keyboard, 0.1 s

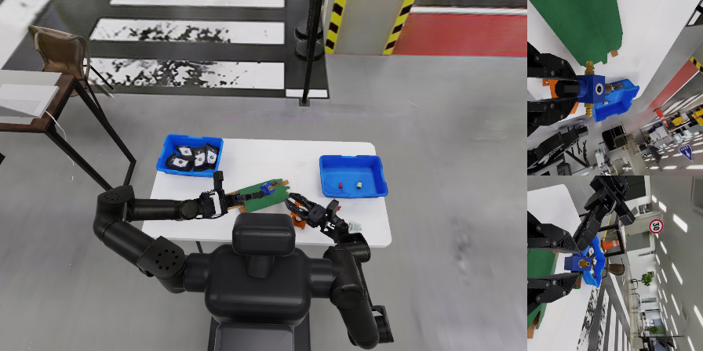R 100 1087 519, -77 6 63, 63 18 76, 30. L -25 1121 552, 82 42 38, 54 -80 -27, 25. Camera 1323, -1 86 50, 100 1 0

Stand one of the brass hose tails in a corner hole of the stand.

R> a4 f1 w5 x1 L> x25
